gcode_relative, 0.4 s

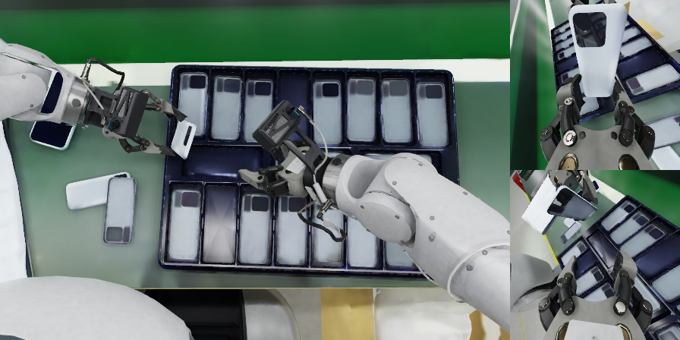R 313 -179 174, 33 77 -54, 76 -56 -33, 67. L 361 -41 153, -20 -88 -44, -91 33 -24, 52. Camera 151 -196 900, 19 3 -98, 0 -100 -3

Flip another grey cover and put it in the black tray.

T1 G91 G1 X21.6 Y24.4 Z14.4 A8.7 B-10.4 C9.0 S67.7
T2 G91 G1 X4.7 Y-17.0 Z7.1 A-11.4 B10.0 C6.5 S41.7
